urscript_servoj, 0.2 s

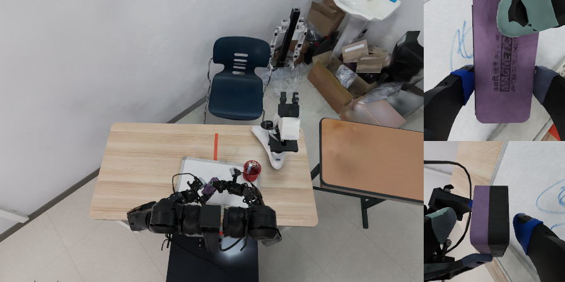R joints 2 18 -21 78 71 24 -35, 256 5 122, 33 86 -39, 30 -48 -82, 56. L joints -11 -43 62 89 -39 -6 -3, 231 29 95, 47 -71 -52, -76 -63 18, 49. Camera -166 -7 1316, 49 3 -87, 6 -100 0
servoj([0.0287, 0.3084, -0.3649, 1.3594, 1.2421, 0.4228, -0.6078]) # right
rq_move(111) # right
servoj([-0.1938, -0.7422, 1.0887, 1.5516, -0.6845, -0.0998, -0.0488]) # left
rq_move(130) # left

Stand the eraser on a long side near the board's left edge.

servoj([0.0327, 0.3039, -0.3594, 1.3541, 1.2291, 0.4243, -0.6041]) # right
rq_move(214) # right
rq_move(232) # left
